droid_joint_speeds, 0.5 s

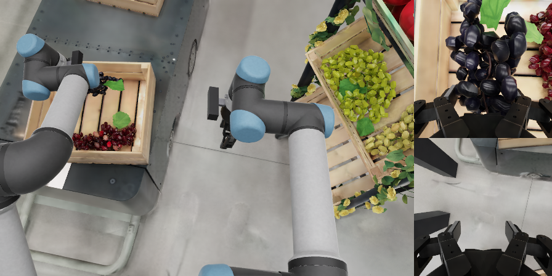R joints -174 -71 85 -92 -80 -95, 548 -16 827, -22 16 -96, 97 18 -19, 65. L joints -163 -41 70 -122 -106 95, 721 545 631, 12 -24 -96, -97 -22 -7, 70. Camera 168 -42 1788, 35 7 -93, 20 -98 0

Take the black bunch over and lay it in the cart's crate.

[-0.01, -0.01, 0.04, -0.07, 0.04, 0.70, 0.24, 0.00, 0.06, 0.02, -0.09, 0.00, 0.00, 0.64]
